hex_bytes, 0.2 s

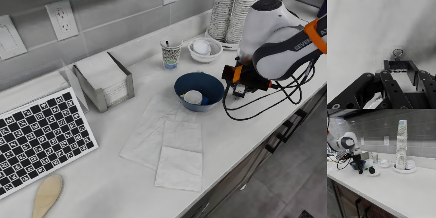R 291 569 603, 9 99 11, -90 3 44, 32. Camera 592, 1 74 67, 100 -1 0

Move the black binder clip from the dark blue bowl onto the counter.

8047FF7FC7F98008146E2
